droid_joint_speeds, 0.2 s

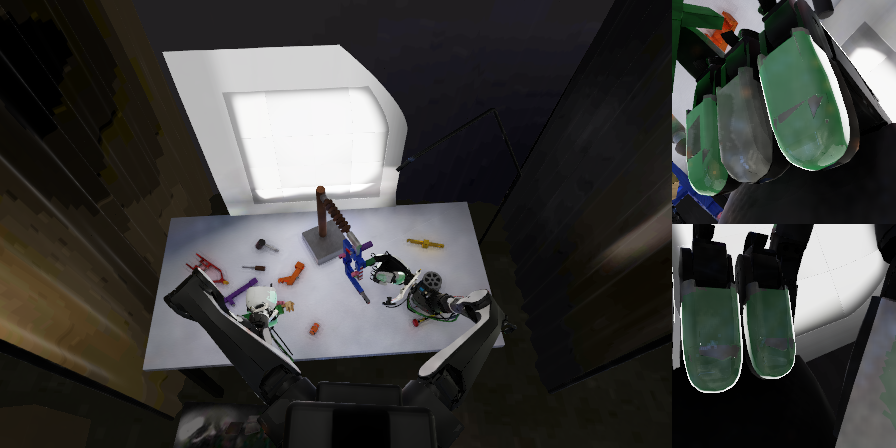R joints -61 -84 92 -8 70 61, 398 -66 182, 0 43 90, -85 -48 22, 36, tips 44 107 75, 49 46 80, 24 79 11, 36 79 -5, 51 78 -21. L joints 76 -40 24 119 74 -85, 281 280 82, 16 -27 -95, 96 28 9, 28, tips 20 -102 68, 22 -47 70, 16 -78 7, 32 -76 -5, 50 -74 -17. Camera -192 45 1306, 56 2 -83, 3 -100 0

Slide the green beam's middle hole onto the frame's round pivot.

[0.00, 0.00, 0.00, 0.00, 0.00, 0.00, 0.57, 0.000, 0.000, 0.000, 0.000, 0.000, 0.000, 0.000, 0.000, 0.000, 0.000, 0.000, 0.000, 0.000, 0.000, 0.000, -0.41, 0.02, -0.03, -0.36, 0.00, -0.26, 0.92, 0.000, 0.000, 0.000, 0.000, 0.000, 0.000, 0.000, 0.000, 0.000, 0.000, 0.000, 0.000, 0.000, 0.000, 0.000]
